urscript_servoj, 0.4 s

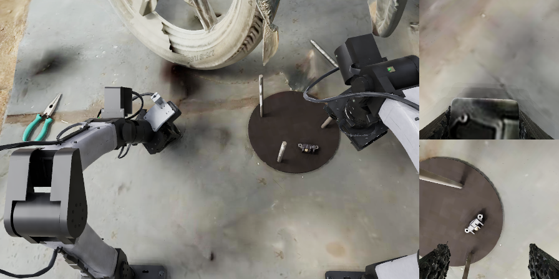R joints 15 93 86 -75 7 71, 311 -217 169, 16 -8 -98, -83 -55 -9, 63. L joints 0 104 52 -14 31 43, 370 190 16, 34 -53 -78, -78 -62 7, 44. Camera -2 6 854, 38 9 -92, 3 -100 -8
servoj([0.2558, 1.6180, 1.5047, -1.3131, 0.1241, 1.2326]) # right
rq_move(85) # right
servoj([0.0029, 1.8076, 0.9102, -0.2460, 0.5451, 0.7543]) # left
rq_move(136) # left

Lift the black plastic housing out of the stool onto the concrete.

servoj([0.3057, 1.7545, 1.5049, -1.2843, 0.0675, 1.6155]) # right
rq_move(110) # right
servoj([0.0059, 1.8261, 0.9212, -0.1752, 0.5478, 0.7632]) # left
rq_move(255) # left
